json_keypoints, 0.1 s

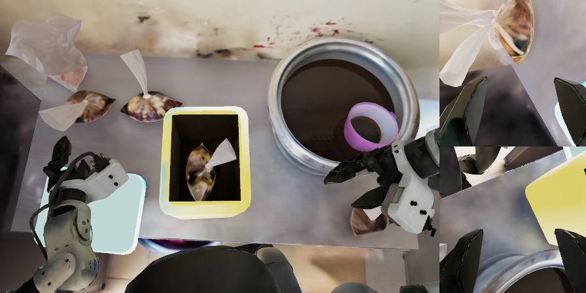R 162 -208 168, -11 65 -76, 62 64 46, 60. L 329 221 87, 87 9 -49, -48 -11 -87, 59. Camera 115 -7 662, 29 -6 -95, -19 -98 0
{"right": {"points": [175.1, -285.4, 258.9, 137.3, -233.5, 149.9, 186.5, -182.4, 186.5]}, "left": {"points": [224.5, 209.9, 145.5, 309.9, 216.3, 52.5, 347.7, 225.1, 121.7]}}

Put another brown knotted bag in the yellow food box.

{"right": {"points": [138.8, -330.1, 241.3, 107.2, -290.0, 125.8, 165.2, -244.3, 152.5]}, "left": {"points": [263.9, 206.7, 180.0, 326.5, 209.0, 70.1, 378.6, 221.7, 129.0]}}
